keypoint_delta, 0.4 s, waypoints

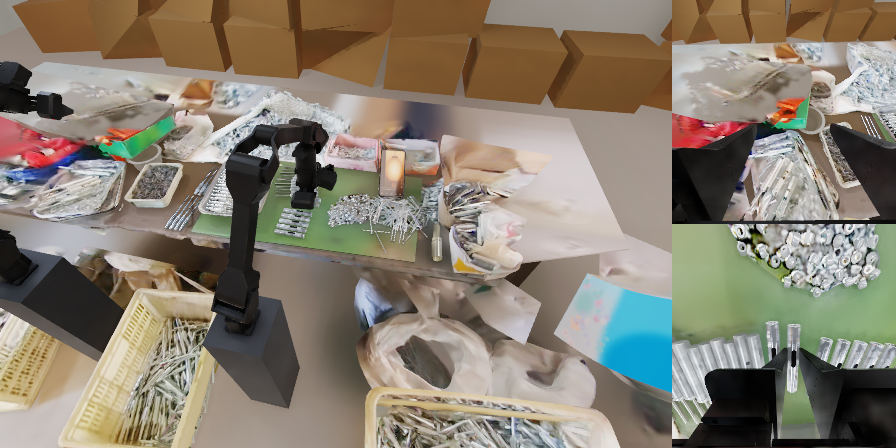R -84 704 679, -2 100 -6, -9 -6 -99, 10. L -752 459 788, 15 66 73, 98 1 -21, 85. Camera 723, 0 76 64, 100 0 0

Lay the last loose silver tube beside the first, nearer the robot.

R500502500501501515499499485 L500500500500499500500499500
